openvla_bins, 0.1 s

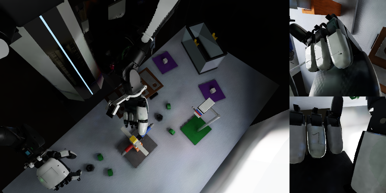R -283 279 756, 70 -8 71, -43 -84 32, 48, tips 39 104 69, 40 32 75, 23 74 8, 39 72 -5, 53 72 -17. L -7 135 681, 57 77 -30, 1 36 93, 12, tips 31 -92 69, 31 -53 71, 19 -74 9, 32 -73 -5, 47 -73 -20. Camera 857, 0 -36 -93

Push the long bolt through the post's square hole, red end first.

128 128 128 128 128 128 126 128 128 128 128 128 128 128 128 128 128 128 128 128 128 128 126 129 127 127 128 129 0 128 128 128 128 128 128 128 128 128 128 128 128 128 128 128
